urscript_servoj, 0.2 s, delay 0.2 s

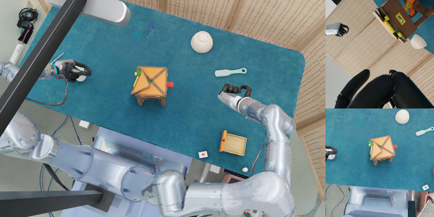R joints 34 -26 43 -88 -17 -47 -187, 447 -347 350, 82 -42 -38, -16 48 -86, 0, tips -15 94 103, -39 100 139, -39 76 93, -50 75 74, -64 75 60. L joints -68 -29 20 -123 62 17 -92, 337 240 250, 40 -90 -15, 57 37 -73, 28, tips 11 94 121, 34 114 148, 30 72 85, 43 78 70, 57 75 56. Camera 7 -193 1224, 28 10 -95, 34 -94 0
servoj([0.5878, -0.4523, 0.7423, -1.5409, -0.3043, -0.8187, -3.2694]) # right
rq_move(255) # right
set_thumb([-0.015, 0.094, 0.103]) # right
set_index([-0.039, 0.100, 0.139]) # right
set_middle([-0.039, 0.076, 0.093]) # right
set_ring([-0.050, 0.075, 0.074]) # right
set_little([-0.064, 0.075, 0.060]) # right
servoj([-1.1905, -0.4978, 0.3570, -2.1506, 1.0836, 0.2996, -1.6054]) # left
rq_move(187) # left
set_thumb([0.011, 0.094, 0.121]) # left
set_index([0.034, 0.114, 0.148]) # left
set_middle([0.030, 0.072, 0.085]) # left
set_ring([0.043, 0.078, 0.070]) # left
set_little([0.057, 0.075, 0.056]) # left

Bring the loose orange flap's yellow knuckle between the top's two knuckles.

set_index([-0.039, 0.099, 0.139]) # right
servoj([-1.6125, -0.7966, 0.5670, -2.1614, 0.4057, 0.3906, -1.5914]) # left
rq_move(184) # left
set_ring([0.043, 0.079, 0.070]) # left
